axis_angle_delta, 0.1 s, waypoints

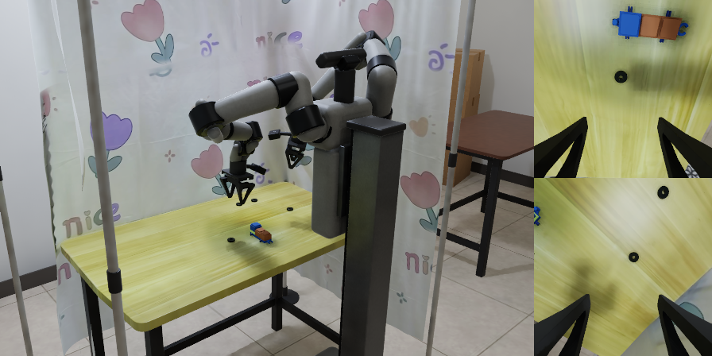R 336 -132 216, 25 6 -97, 64 -76 12, 65. L 306 155 158, 1 8 -100, -100 3 -1, 69. Camera -1048 1182 848, 71 -61 -34, -65 -76 0

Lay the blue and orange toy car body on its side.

right position: 1.5 1.6 -3.8; rotation: 0.12 0.67 -0.73 0.5; gripper: 5.0
left position: -0.3 -1.8 -1.2; rotation: 0.97 0.08 -0.21 0.9; gripper: 5.8
